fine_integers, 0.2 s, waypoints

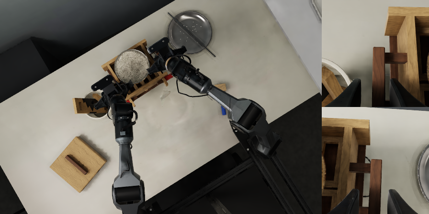R 513 -114 182, 54 3 -84, 4 -100 -1, 26. L 506 116 169, 57 2 -82, 5 -100 1, 27. Camera 247 52 1331, 8 -5 -100, -52 -86 0
51296,-11364,18219,-29925,-570,-8857,2625,50600,11641,16895,-29921,-724,-9370,2656

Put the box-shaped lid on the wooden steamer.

47585,-13109,20220,-30018,-548,-8570,2700,47921,13480,20101,-29934,-752,-9520,3956
